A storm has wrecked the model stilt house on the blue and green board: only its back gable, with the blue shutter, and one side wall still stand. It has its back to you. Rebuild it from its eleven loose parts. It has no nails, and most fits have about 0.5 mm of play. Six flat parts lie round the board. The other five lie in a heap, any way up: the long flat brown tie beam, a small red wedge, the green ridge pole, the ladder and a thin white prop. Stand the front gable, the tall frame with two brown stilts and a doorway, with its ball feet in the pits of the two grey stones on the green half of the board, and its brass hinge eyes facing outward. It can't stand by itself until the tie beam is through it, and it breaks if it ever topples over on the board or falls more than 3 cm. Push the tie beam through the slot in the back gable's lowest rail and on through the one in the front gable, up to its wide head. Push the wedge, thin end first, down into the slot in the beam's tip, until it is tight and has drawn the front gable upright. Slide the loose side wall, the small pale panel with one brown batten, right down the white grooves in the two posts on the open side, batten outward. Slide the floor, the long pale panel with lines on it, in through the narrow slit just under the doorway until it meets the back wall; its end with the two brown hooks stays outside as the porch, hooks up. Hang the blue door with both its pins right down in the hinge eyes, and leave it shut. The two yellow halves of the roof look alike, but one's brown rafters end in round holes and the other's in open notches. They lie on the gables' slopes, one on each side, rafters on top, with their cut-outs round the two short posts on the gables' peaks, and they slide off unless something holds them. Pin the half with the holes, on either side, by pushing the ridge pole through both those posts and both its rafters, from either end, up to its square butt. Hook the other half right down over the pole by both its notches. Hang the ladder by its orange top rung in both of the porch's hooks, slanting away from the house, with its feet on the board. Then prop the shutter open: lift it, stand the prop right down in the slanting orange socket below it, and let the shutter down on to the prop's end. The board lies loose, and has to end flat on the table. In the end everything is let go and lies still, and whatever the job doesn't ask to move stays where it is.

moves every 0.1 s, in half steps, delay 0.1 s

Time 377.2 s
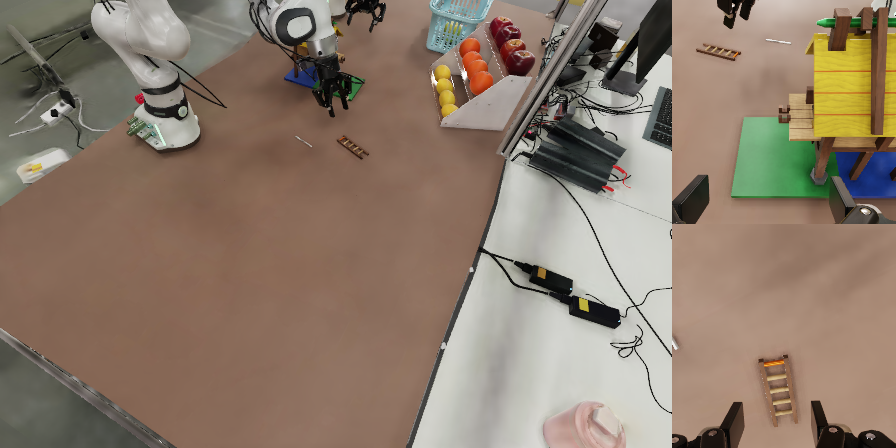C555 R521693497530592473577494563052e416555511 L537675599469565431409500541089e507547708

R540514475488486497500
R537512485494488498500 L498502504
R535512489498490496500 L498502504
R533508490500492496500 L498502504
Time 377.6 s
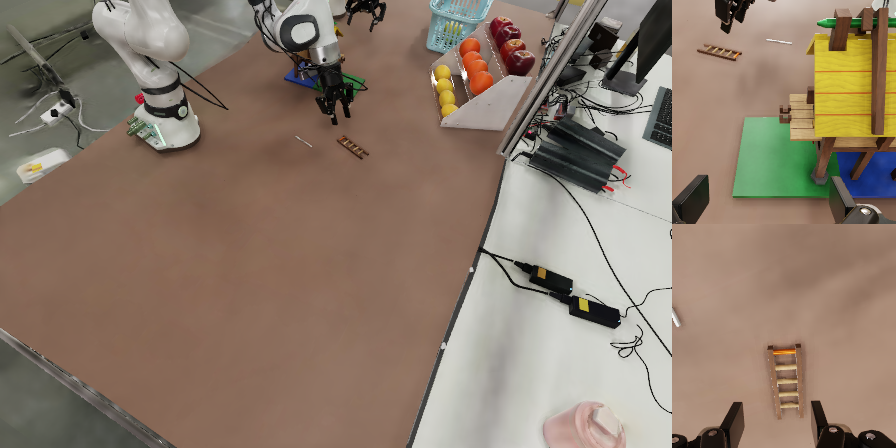C555 R522696493530590468575499567052e419558516 L537675599469565431409501541089e507547708

R533506492500492496500
R531504494500492496500
R530504496500492496500
R530502498500494494500
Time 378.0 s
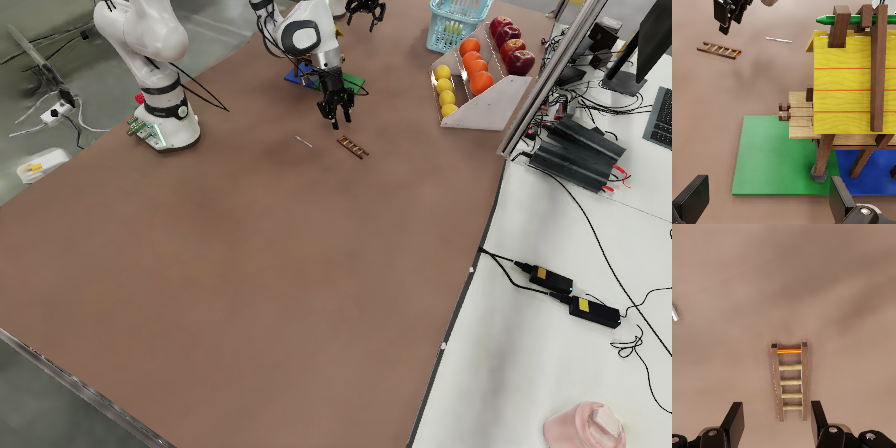C555 R523699491529590467573501568052e422560517 L537675600469566431409500541089e506547708

R530498502502494494500
R528494504504494494500
R528490506504494494500
R528488506504496494500
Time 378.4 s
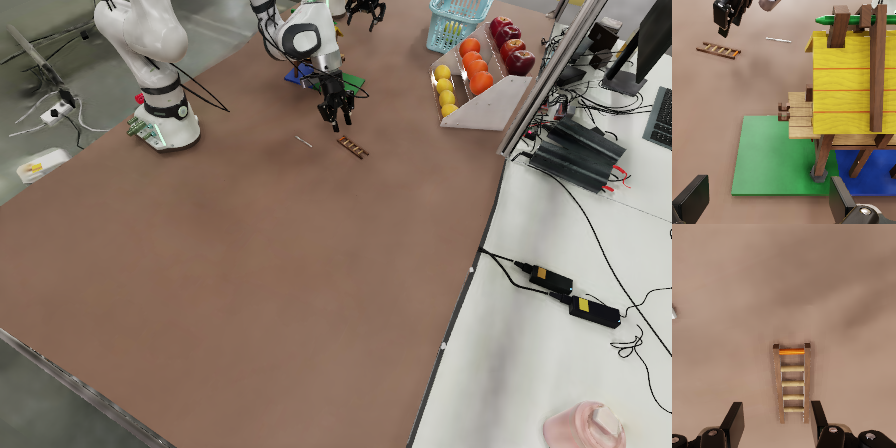C555 R523701490530589466573502568052e423561519 L537675600469566431409500541089e506547708

R528486506504496494500
R525488508504496494500
R522490506504496496500
R514494503
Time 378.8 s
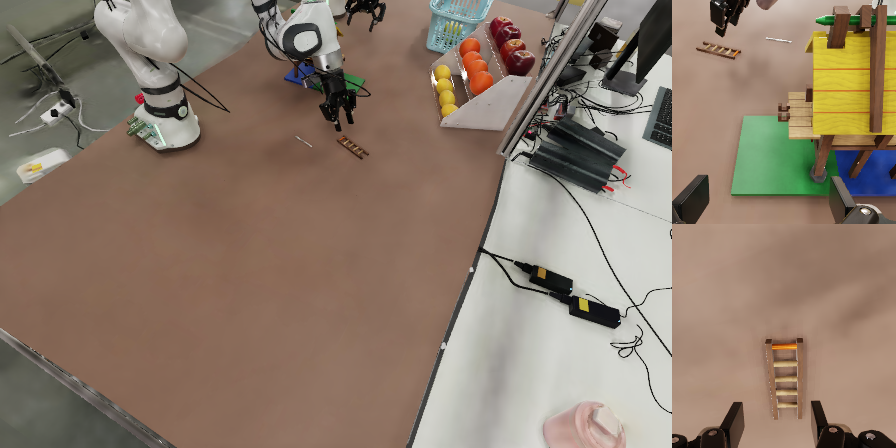C555 R526699491532589468572500569052e424561519 L537675600469566431409500541089e506547708

R506498500
hold
hold
hold
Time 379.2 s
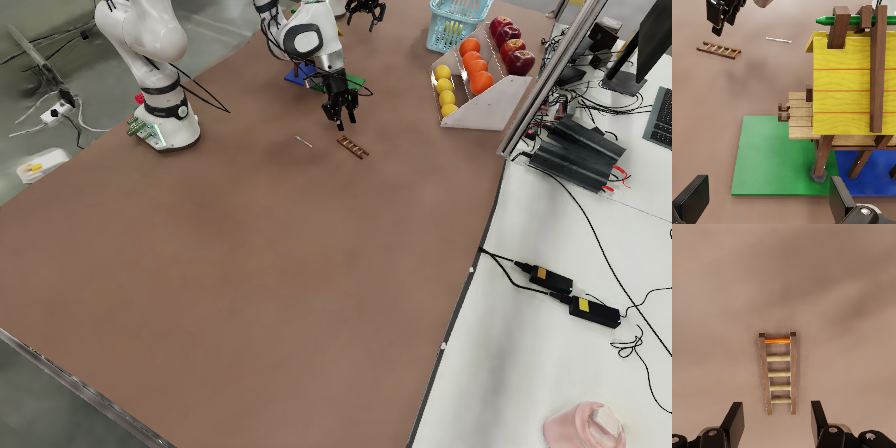C555 R527699491532589468572499570052e424562518 L537675600469566431409500541089e506547708

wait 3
R507524490
R515544483
R518548479
R522552478
R521548482
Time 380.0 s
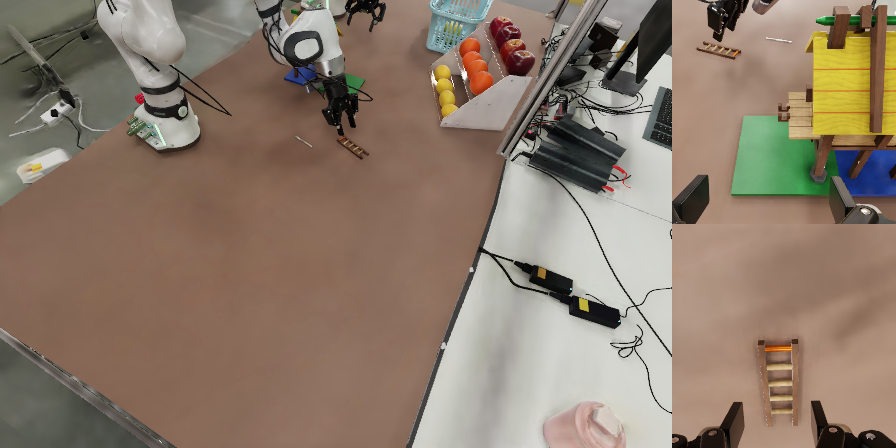C555 R528704489532590470572498570052e428564518 L537675600469566431409500541089e506547708

R519544489
R519538491
R517532493
R514522495
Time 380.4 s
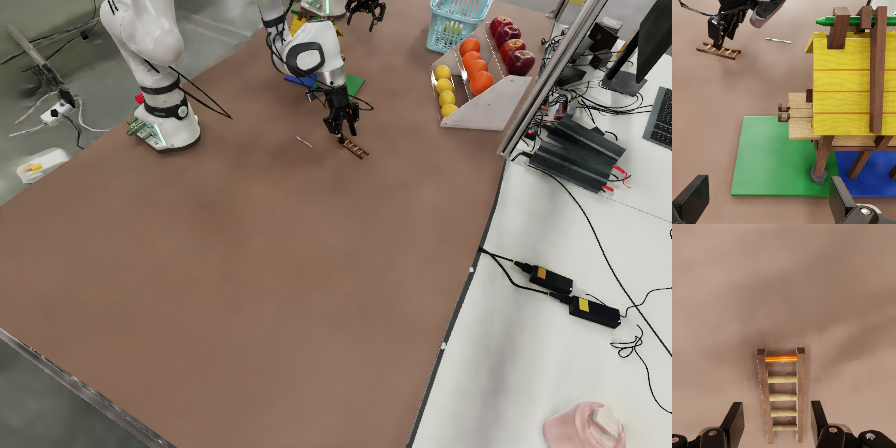C555 R529711487532590469572499570052e433568520 L537675600469565431409500541089e506547708

R514518497
R512516499
R510516501
R510516501
